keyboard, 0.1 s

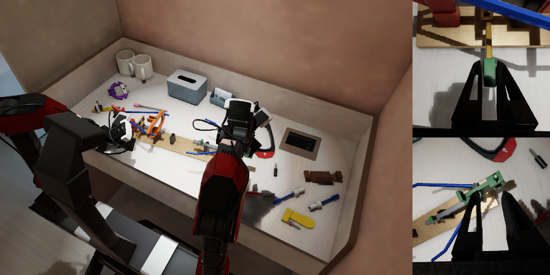R 130 653 583, 33 71 62, 66 29 -69, 19. L -278 807 715, 27 68 68, 93 0 -37, 12. Camera 854, 0 74 67, 100 0 0

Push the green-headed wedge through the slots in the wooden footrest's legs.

L> w1 x12
